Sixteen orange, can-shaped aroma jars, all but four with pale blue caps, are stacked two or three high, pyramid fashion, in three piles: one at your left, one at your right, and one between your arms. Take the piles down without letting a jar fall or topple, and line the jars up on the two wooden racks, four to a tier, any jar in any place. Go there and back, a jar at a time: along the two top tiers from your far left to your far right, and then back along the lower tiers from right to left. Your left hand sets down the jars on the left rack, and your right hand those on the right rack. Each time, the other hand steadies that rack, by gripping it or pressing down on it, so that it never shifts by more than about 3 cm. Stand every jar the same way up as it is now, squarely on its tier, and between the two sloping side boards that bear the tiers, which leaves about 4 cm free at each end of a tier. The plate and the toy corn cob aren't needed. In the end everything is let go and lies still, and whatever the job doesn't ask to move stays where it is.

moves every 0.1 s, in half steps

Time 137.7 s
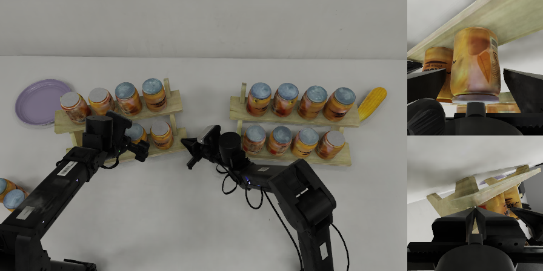C562 R478710356415525547447470420000 L445700354531573561410500544077

R507530493491502494500 L499496503
R506528494491502494500 L497476495
R506530494490500495500 L494454487
R507530493490502495500 L486440478
R506528494490500495500 L478440469
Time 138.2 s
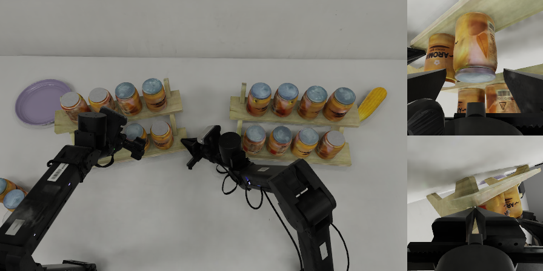C562 R478710356415524547447470420000 L444692352531571563410500544077

R506528494490502492500 L449464450496488500500
R505530492490500492500 L426484436496476500500
R507530493490502492500 L403510426496458500505
R507530493491502494500 L395520425497446499505
R508530495491502494500 L394522427496440498505
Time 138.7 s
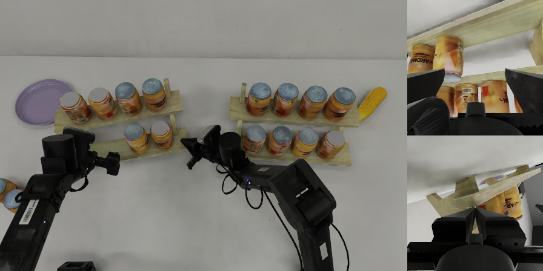C562 R478710356415525547447470420000 L423687335512571569402499518082

R508530495490502495500 L399518431499438498500
R506528494490502495500 L403520434499436498500
R505528492490500495500 L406518434499436498500
R507530493491502494500 L405518433499436498500
R506530494491500494500 L403518429499436498500
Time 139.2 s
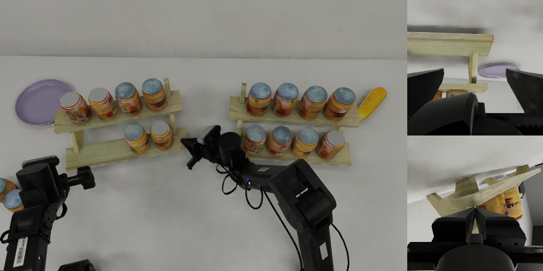C562 R478710356415524547447470420000 L403691321481571567404500473084

R506530494490500495500 L398520425499436498500
R505530492488500493500 L396520422500436500500
R505528492490502492500 L401518426500446500500
R507530493490502492500 L408514430500456500500
R508530495491502494500 L429510448500474500500
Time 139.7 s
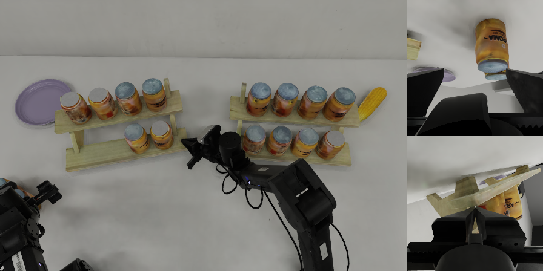C562 R478710356415525547447470420000 L376695302451572549430500429084

R508530495491502494500 L449506464501490502500
R506528494491502494500 L475504483
R506530494491502494500 L493502497
R507530493491502494500
R508528495491502494500
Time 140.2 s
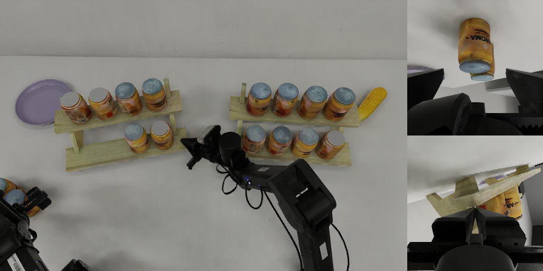C562 R478710356415524547447470420000 L372696298449572547432500427084

R508530495488502493500
R506530494488502493500
R505530492488502493500
R507530493491502494500
R508530495491502494500
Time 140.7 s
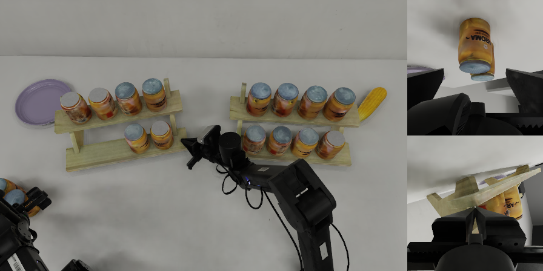C562 R478710356415524547447470420000 L372696298449572548431500427084

R508528495491502494500
R506528494488500493500
R506530494488500493500
R505530492491500494500
R506530491491502494500
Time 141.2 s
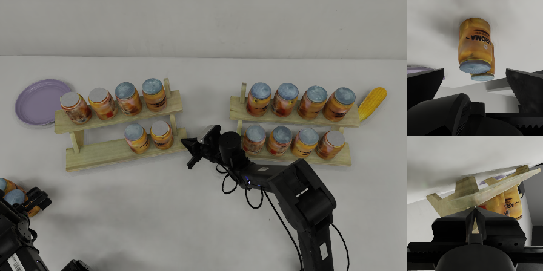C562 R478710356415525547448470420000 L372696298449572548431500427084

R507528493491502494500
R507528493491502494500
R507530493491502494500
R507530493491502494500 L491514508
R506530494488500493500 L480528517
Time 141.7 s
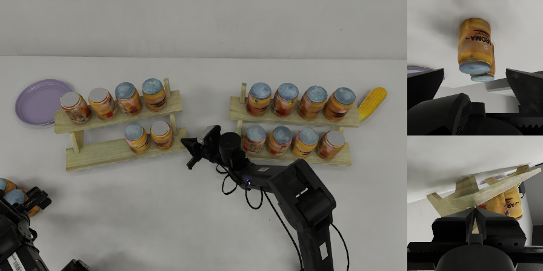C562 R478710356415524547447470420000 L371698299449572548431500427084

R506530494488500493500 L469542527
R506530491488500493500 L465548534
R507530493491502494500 L467542533
R507530493491502494500 L469532527
R507530493491502494500 L476520518
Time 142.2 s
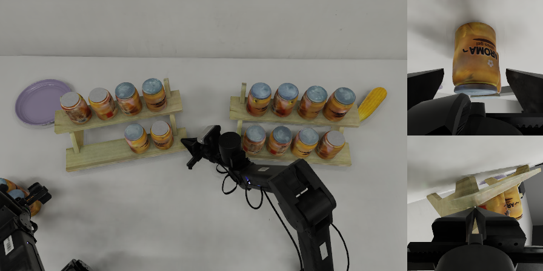C562 R478710356415524547447470420000 L364708305450572548431500428084

R507530493491502494500 L484514512
R506528494490500495500 L490506506500498500460
R506528494488500493500 L494504502500498500460
R505530492488500493500 L497500499500498500474
R506530491491502494500 L498500501500498500480
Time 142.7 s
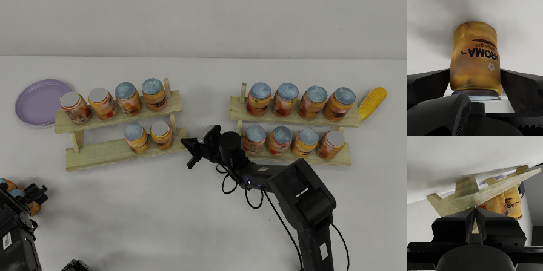C562 R478710356415525547447470420000 L363710307450572548431500428064

R507530493491502494500 L498500501500498500480
R508530495491502494500 L497500499500498500480
R506530494490500495500 L503484498
R505528492490500495500 L508466495
R505528492491500494500 L530448507500508500490
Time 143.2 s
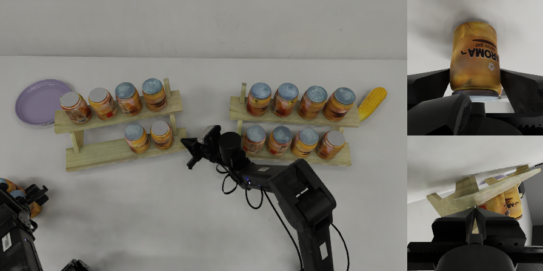C562 R478710356415524547447470420000 L365708306451574547430499428064

R505530492490502492500 L550434523504516502490
R505530492490502492500 L578440545503536501490
R507530493490502492500 L595454556502548499490
R507530493491502494500 L600466560502556499490
R507530493490502495500 L595468560503560501490
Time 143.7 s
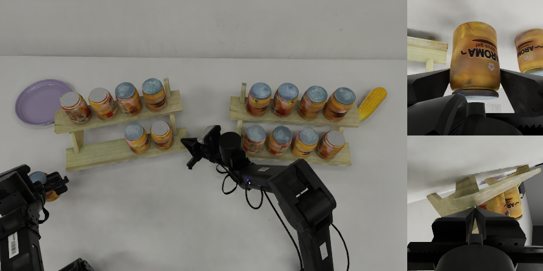C562 R478710356415524547447470420000 L385697317470573561410500456064

R506528494490502495500 L588468560504562502490
R506528494490500495500 L586468561504562502490
R507530493488500493500 L587470558504564502490
R505530492488500493500 L590468559506564501490
R505530492490500492500 L596468562506564501490
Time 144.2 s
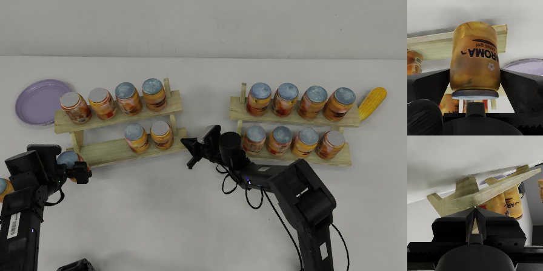C562 R478710356415525547447470420000 L406692331503574568400500504064

R507530493491502494500 L600468564504564500490
R507530493491502494500 L593478569504558500490
R507528493491502494500 L586486571506550498490
R506530494490502495500 L561506566506534498490
R506530494490502495500 L543518560506524498490
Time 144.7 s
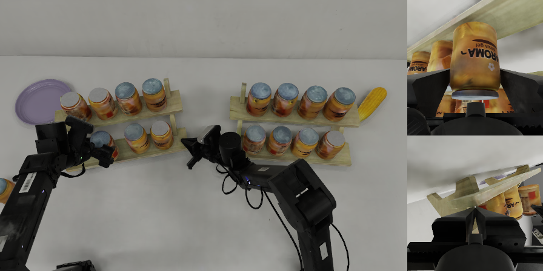C562 R478710356415524547447470421000 L424693346528575560409502541064

R507528493491502494500 L522526543506512498490
R507528493490502492500 L513528525508506497490
R507530493490502492500 L509518513508504497490
R507530493488500493500 L508510509506504498490
R507530493490500495500 L507506503
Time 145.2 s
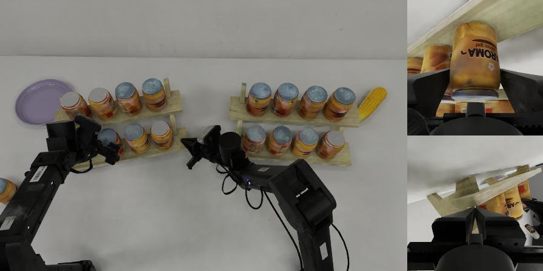C562 R478710356415525547447470421000 L426699350530573562410500543064

R505530492490500495500 L504504500
R505528492491500494500 L503504498
R505528492491500494500 L503504498
R505530492491500494500 L503504498
R505530492491500494500 L503504498
R506528494491500494500 L503504498
R506528494491500494500 L503504498
R505528492491500494500 L503504498
R505530492490500495500 L502502496
R505530492490500495500 L502502496
R505530492491500494500 L502504496
R506528494490502492500 L502502496
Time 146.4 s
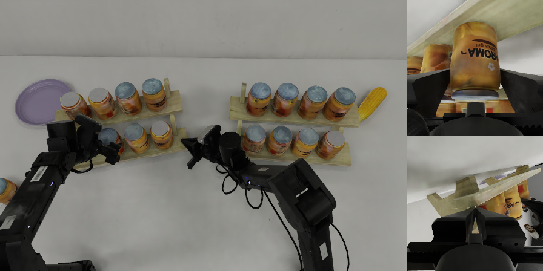C562 R478710356415524547447470420000 L426699351530572562410500544064

R506528494490502492500 L502502496497500499514
R507530493491502494500 L502502496497500499514
R507530493491502494500 L502502499499500498510
R506528494491502494500 L496494505
R506530494490500495500 L497494507
